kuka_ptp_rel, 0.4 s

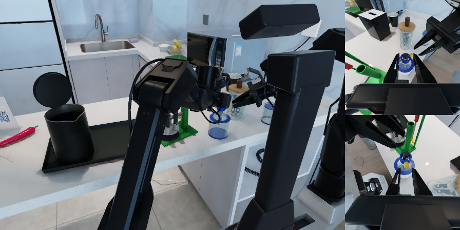R joints 0 97 -45 -6 46 -41, 341 -200 146, 44 73 -52, 87 -50 3, 27. L joints -53 122 -78 -28 -1 2, 351 -129 181, 55 -77 -33, -81 -58 0, 35. Camera -278 333 533, 80 -34 -49, -39 -92 0

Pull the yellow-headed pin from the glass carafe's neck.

R: PTP_REL {A1 -0.19, A2 -0.01, A3 -0.17, A4 0.30, A5 0.34, A6 -0.21}
R: GRIP(26.8)
L: PTP_REL {A1 -0.07, A2 0.00, A3 0.15, A4 -0.09, A5 0.06, A6 -0.02}
L: GRIP(34.0)
